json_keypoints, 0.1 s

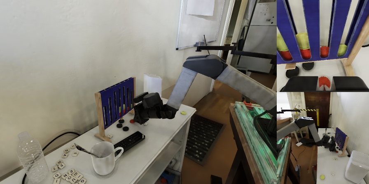R 579 -71 17, 86 -32 -41, -34 -94 2, 1. Camera 318 567 504, 32 -85 -41, -94 -35 0
{"arm": {"points": [475.9, -33.0, 65.5, 582.3, -61.1, 16.7, 575.2, -81.0, 17.1]}}

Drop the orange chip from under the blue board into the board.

{"arm": {"points": [480.6, -35.5, 103.3, 590.4, -49.4, 53.5, 580.7, -83.0, 53.8]}}
